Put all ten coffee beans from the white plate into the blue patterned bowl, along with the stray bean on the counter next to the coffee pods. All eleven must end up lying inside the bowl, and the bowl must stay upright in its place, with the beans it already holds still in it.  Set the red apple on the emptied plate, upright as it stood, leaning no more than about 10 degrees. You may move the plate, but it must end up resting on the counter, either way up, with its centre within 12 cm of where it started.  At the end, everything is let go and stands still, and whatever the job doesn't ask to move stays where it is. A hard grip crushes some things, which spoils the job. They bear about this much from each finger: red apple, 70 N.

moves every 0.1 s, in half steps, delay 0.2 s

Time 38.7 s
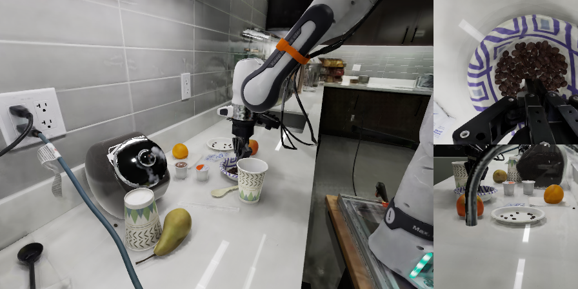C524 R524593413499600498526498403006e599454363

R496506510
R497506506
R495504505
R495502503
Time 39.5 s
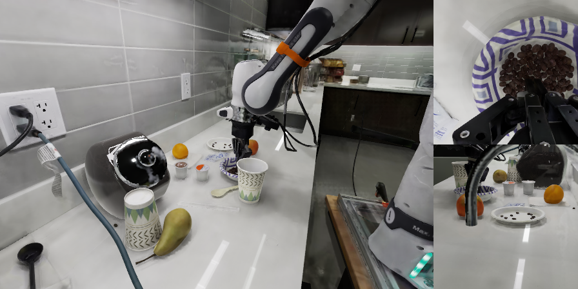C524 R523594415499600500527500404006e599454364

hold
hold
hold
hold
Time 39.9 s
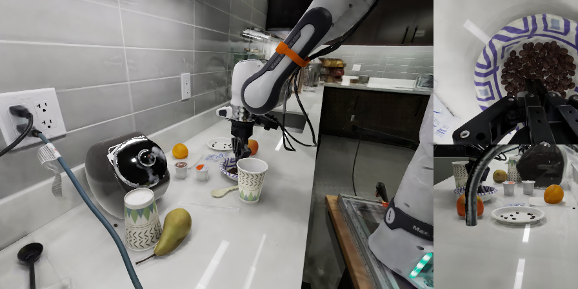C524 R523594415499600500527500404006e598454364

R502498498500500498527
R502498498500500498527
R502498498500500498525
R502498498500500500515
R502498498500500500506
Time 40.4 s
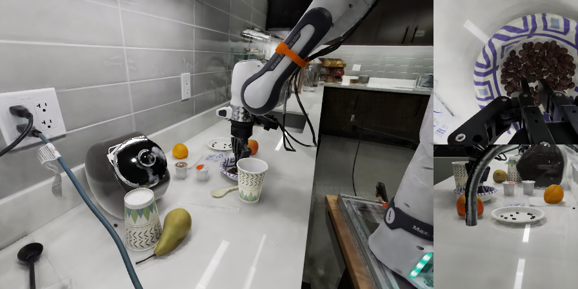C524 R523594415499600500527500404030e598454364

hold
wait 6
R501476504
R502454511
R501414529
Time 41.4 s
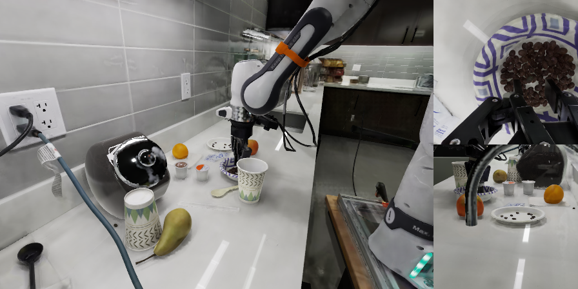C524 R523593415500600500527500404033e599454363

R501384543
R499394575493518503500
R501418602489536506500
R501464634483552507500
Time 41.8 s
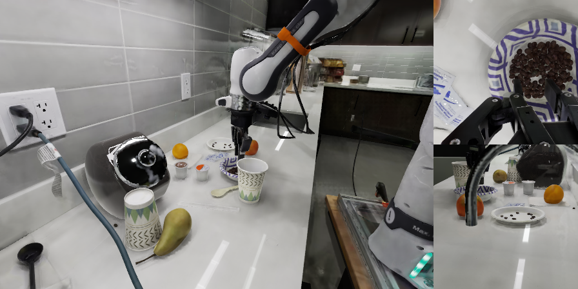C524 R523579422501600501522501402033e602453362

R500502656481564507500
R491528669478570508500
R483540674476572508500
R478544677476572508500
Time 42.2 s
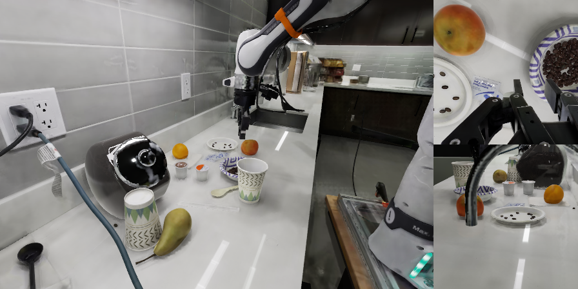C524 R527573441497600496495496400033e602455367

R474540678476572508500
R473536672478570508500
R474534666478568508500
R473532644480558509500
